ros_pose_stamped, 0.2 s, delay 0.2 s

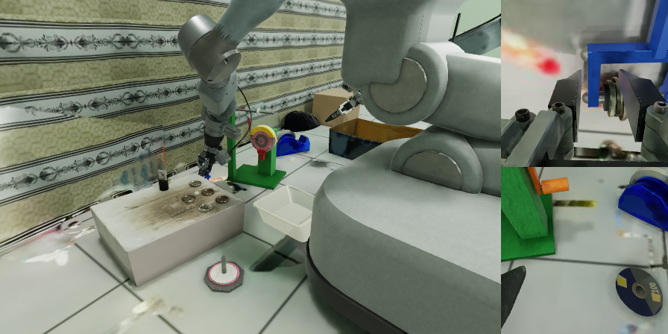R 306 -317 231, 72 20 -66, 27 -96 -1, 101. L 557 104 42, 29 10 -95, -27 96 1, 27. Camera -261 684 518, 64 -65 -40, -71 -70 0
right_pose: {position: {x: 0.3057, y: -0.3173, z: 0.2307}, orientation: {x: -0.904, y: -0.120, z: -0.407, w: 0.059}}
right_gripper: {position: 0.1014}
left_pose: {position: {x: 0.5568, y: 0.1037, z: 0.0416}, orientation: {x: -0.134, y: 0.979, z: 0.028, w: 0.153}}
left_gripper: {position: 0.0270}

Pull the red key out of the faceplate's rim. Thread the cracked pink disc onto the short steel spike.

right_pose: {position: {x: 0.3410, y: -0.2609, z: 0.1996}, orientation: {x: -0.949, y: -0.133, z: -0.285, w: 0.032}}
right_gripper: {position: 0.0657}
left_pose: {position: {x: 0.5428, y: 0.0804, z: 0.0886}, orientation: {x: -0.231, y: 0.968, z: -0.056, w: 0.085}}
left_gripper: {position: 0.0280}
